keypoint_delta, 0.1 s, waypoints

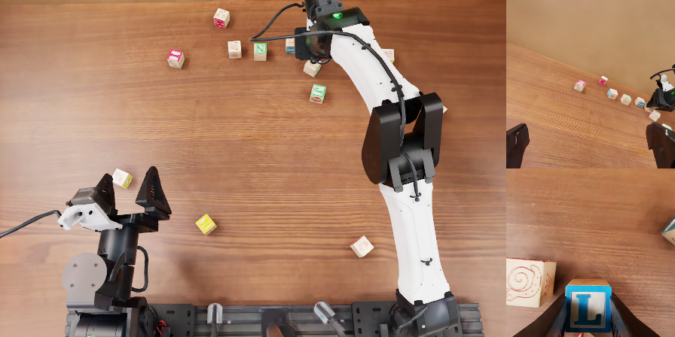R 132 761 543, -2 88 48, 100 0 4, 30. L -216 605 177, 3 8 100, 93 -38 0, 95. Camera 787, -1 95 30, 100 1 0

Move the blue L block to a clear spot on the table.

R501500500528499501469500498 L500500500
